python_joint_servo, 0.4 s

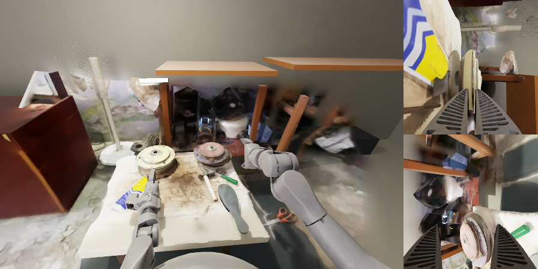R joints -39 -26 -22 -113 109 26 -54, 692 -190 187, 86 5 -51, -50 -4 -86, 118. L joints 53 5 13 -76 -101 -20 -16, 672 264 69, 98 17 -5, 5 0 100, 14. Base. Camera 37 26 665, 87 -1 -50, 0 -100 1
right.servo_j([-0.683, -0.457, -0.389, -1.980, 1.909, 0.446, -0.941])
right.gripper.move(0.118)
left.servo_j([0.918, 0.088, 0.221, -1.324, -1.762, -0.356, -0.278])
left.gripper.move(0.014)
base.move(0.000, 0.000, 0.000)

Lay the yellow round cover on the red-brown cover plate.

right.gripper.move(0.120)
left.servo_j([0.829, 0.085, 0.214, -1.217, -1.778, -0.334, -0.294])
left.gripper.move(0.016)
